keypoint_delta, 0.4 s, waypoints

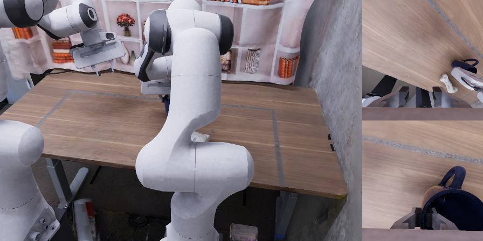R -69 714 1113, 0 100 0, 100 0 4, 6. L -308 564 1091, 26 90 -34, 91 -11 41, 38. Camera 816, 0 60 80, 100 0 0

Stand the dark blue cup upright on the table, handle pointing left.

R479455496509500491493500508 L509527571529483501535482473
